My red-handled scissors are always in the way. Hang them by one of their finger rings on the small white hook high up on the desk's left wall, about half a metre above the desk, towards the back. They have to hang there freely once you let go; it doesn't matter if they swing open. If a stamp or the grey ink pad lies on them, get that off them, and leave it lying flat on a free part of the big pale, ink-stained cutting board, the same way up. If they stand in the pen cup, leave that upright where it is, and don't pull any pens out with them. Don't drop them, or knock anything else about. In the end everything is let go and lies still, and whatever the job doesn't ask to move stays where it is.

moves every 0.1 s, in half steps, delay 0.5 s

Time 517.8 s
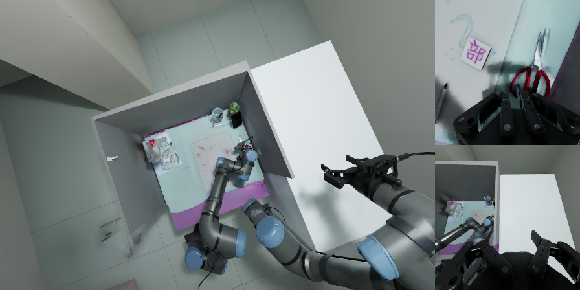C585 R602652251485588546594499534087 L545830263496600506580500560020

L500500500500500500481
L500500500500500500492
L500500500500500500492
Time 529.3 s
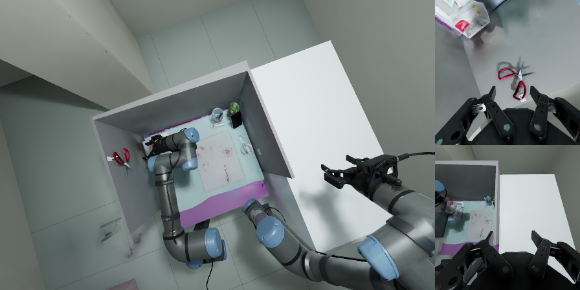C585 R602652251485588546594499534087 L398724263411538477506459409081

hold
hold
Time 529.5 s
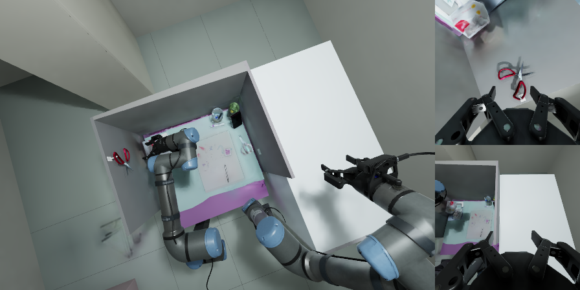C585 R602652251485588546594499534087 L398724263411538477506459409081

hold
hold
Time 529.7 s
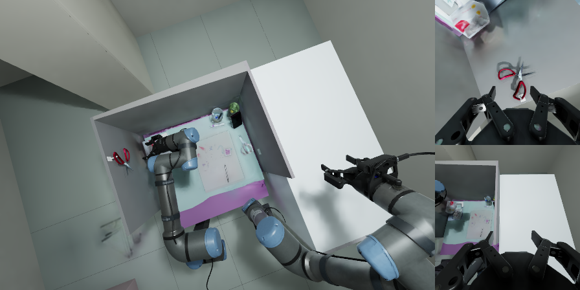C585 R602652251485588546594499534087 L399724263411538477506459409081

hold
hold
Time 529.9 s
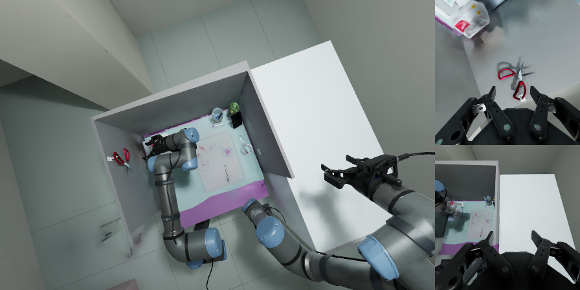C585 R602652251485588546594499534087 L399724263411538477506459409081

hold
hold
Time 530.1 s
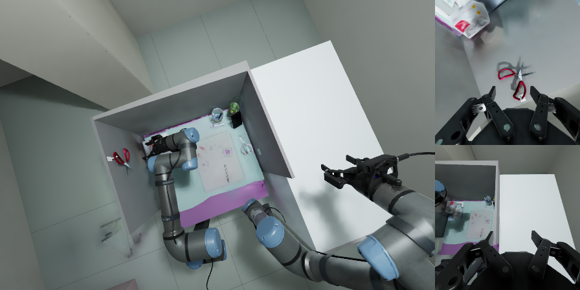C585 R602652251485588546594499534087 L399724263411538477506459409081

done
